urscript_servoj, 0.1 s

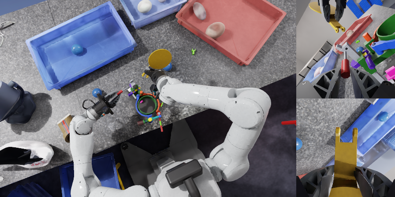R joints 57 -74 -62 -112 32 26 15, 554 -112 302, 77 2 -63, 44 70 56, 34. L joints 50 -39 -47 -79 -21 -32 -45, 523 111 218, 34 -92 -18, -70 -12 -71, 13. Camera 191 77 1257, 22 -10 -97, -41 -91 0
servoj([0.9871, -1.2924, -1.0885, -1.9563, 0.5599, 0.4574, 0.2653]) # right
rq_move(145) # right
servoj([0.8785, -0.6847, -0.8209, -1.3800, -0.3703, -0.5646, -0.7938]) # left
rq_move(211) # left

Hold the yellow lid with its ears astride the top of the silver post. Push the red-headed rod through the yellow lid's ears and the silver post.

servoj([1.0011, -1.3424, -1.0877, -1.9622, 0.5034, 0.4477, 0.2614]) # right
rq_move(255) # right
rq_move(255) # left
